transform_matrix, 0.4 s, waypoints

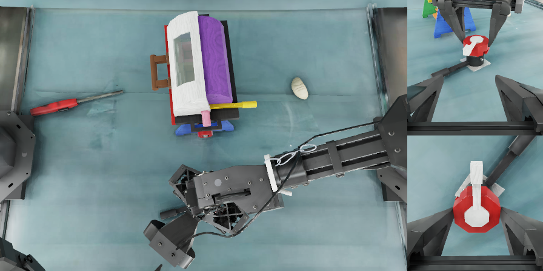R -100 -6 61, -1 -1 -100, 62 79 -1, 50. L -242 54 85, 93 -34 -12, -34 -94 1, 58. Camera -155 2 783, 26 0 -97, 1 -100 0
right matrix: -0.786 0.619 -0.005 -0.100 0.619 0.786 -0.008 -0.006 -0.001 -0.010 -1.000 0.061; gripper: 0.050
left matrix: 0.114 -0.341 0.933 -0.242 -0.030 -0.940 -0.340 0.054 0.993 0.011 -0.117 0.085; gripper: 0.058

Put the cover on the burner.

right matrix: -0.787 0.617 0.003 -0.099 0.617 0.787 -0.001 -0.004 -0.003 0.001 -1.000 0.057; gripper: 0.007
left matrix: 0.111 -0.341 0.934 -0.242 -0.027 -0.940 -0.340 0.054 0.993 0.013 -0.113 0.084; gripper: 0.060
